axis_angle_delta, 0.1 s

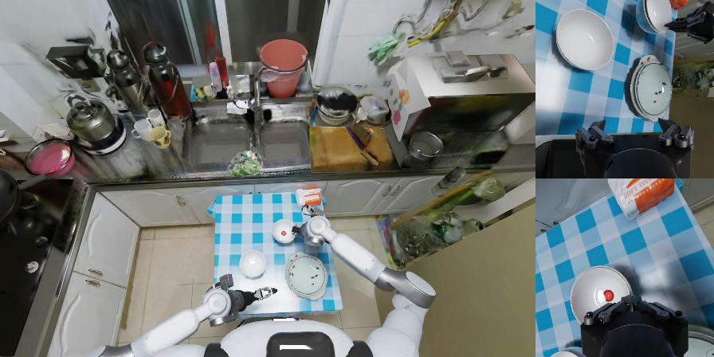R 490 -103 90, 24 18 -95, -31 -92 -25, 4. L 228 30 151, 20 -58 -79, 18 -77 61, 89. Camera 76 44 1363, 49 -2 -87, -3 -100 1

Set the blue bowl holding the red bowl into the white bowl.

right position: 0.2 0.1 0.2; rotation: 0.77 -0.52 0.36 0.4; gripper: 0.0
left position: 0.0 0.0 0.0; gripper: 9.0
